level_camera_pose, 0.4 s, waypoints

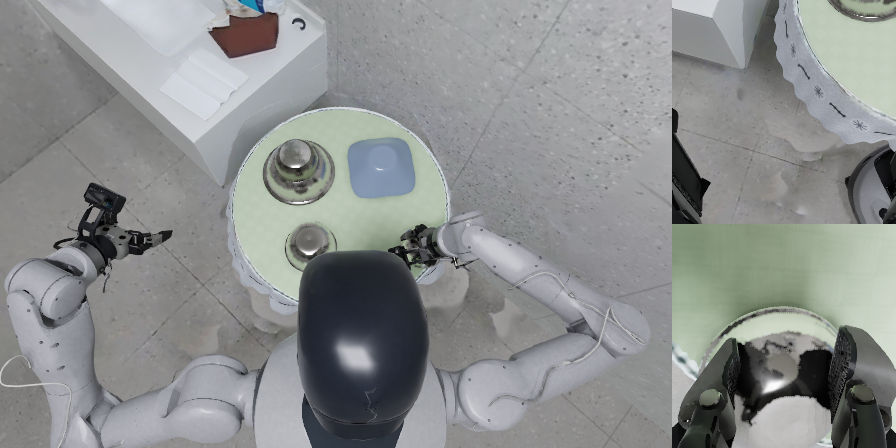R 188 1108 310, -38 91 13, -29 -26 92, 56. L -421 877 311, 32 61 72, 91 1 -41, 121. Camera 1142, -1 95 32, 100 1 0
R547777327462591513471474592056 L395719328532561572591501459121

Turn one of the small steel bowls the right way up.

R550777328462591514471474592055
